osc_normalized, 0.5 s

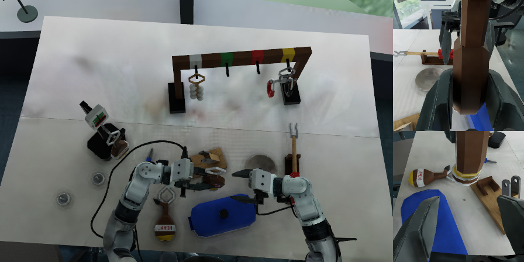R 298 -73 171, 7 90 -42, 100 -7 1, 58. L 302 -7 200, -1 -98 -18, -100 1 0, 26. Camera 73 27 1132, 37 1 -93, 6 -100 1

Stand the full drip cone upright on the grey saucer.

[-0.006, 0.056, 0.028, -0.019, 0.023, 0.114, -0.42, 0.000, 0.001, -0.002, 0.000, 0.000, 0.000, 0.67]
